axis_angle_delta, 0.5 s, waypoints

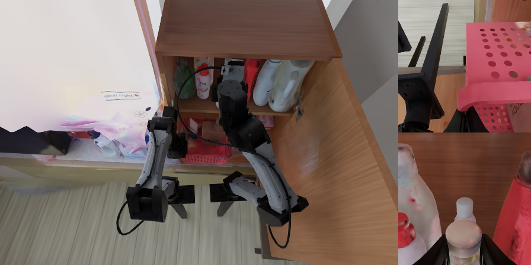R 269 -97 459, 98 -11 -15, -11 -99 2, 28. L 140 67 145, -2 -31 -95, 99 -10 1, 3. Camera -196 11 972, 46 -1 -89, -5 -100 -1

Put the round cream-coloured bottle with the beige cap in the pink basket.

right position: 0.4 0.2 0.0; rotation: 0.58 -0.79 0.18 1.2; gripper: 1.7
left position: 0.0 0.0 0.0; rotation: -0.08 -1.00 0.00 0.1; gripper: 0.0
